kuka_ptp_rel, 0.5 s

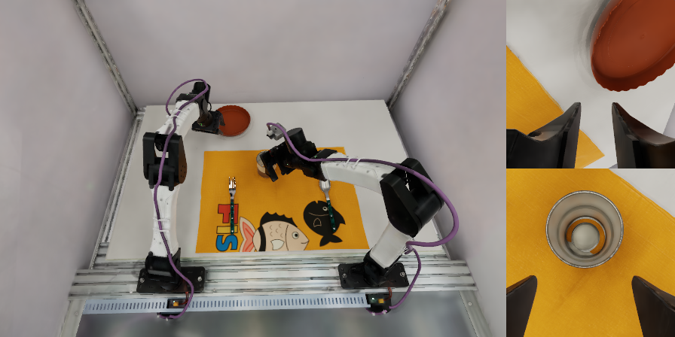R joints 38 97 61 -4 1 -1, 357 -33 111, 60 46 -65, 61 -79 0, 90. L joints -9 135 120 -50 2 -86, 548 177 87, 41 -10 -91, 88 -21 42, 30. Camera -190 50 916, 55 0 -83, -2 -100 -1

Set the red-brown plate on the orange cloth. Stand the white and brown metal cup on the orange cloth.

R: PTP_REL {A1 -0.03, A2 8.76, A3 2.42, A4 6.09, A5 -0.16, A6 -0.04}
R: GRIP(91.0)
L: PTP_REL {A1 -0.01, A2 5.20, A3 2.93, A4 2.25, A5 -0.08, A6 -0.22}
L: GRIP(29.7)
